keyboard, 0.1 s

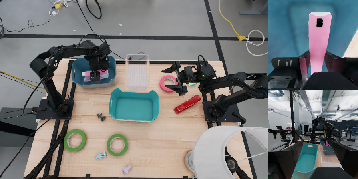R 155 668 359, -98 -17 -12, -12 -1 99, 79. L -256 846 488, -15 99 -5, 12 -3 -99, 32. Camera 922, 0 91 41, 100 0 0

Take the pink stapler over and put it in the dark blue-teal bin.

L> f2 x32
